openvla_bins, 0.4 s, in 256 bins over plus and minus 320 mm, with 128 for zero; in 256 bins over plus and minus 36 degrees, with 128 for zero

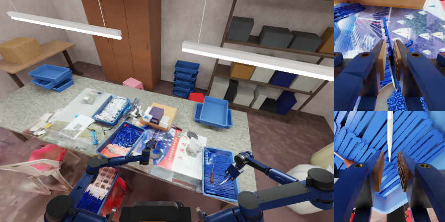R 479 536 1143, -15 75 65, 50 62 -60, 17. L -120 291 1406, 11 -4 99, 98 17 -10, 9. Camera 1298, 3 -71 -71

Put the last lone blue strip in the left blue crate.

128 128 128 128 128 128 56 48 95 135 136 67 65 12
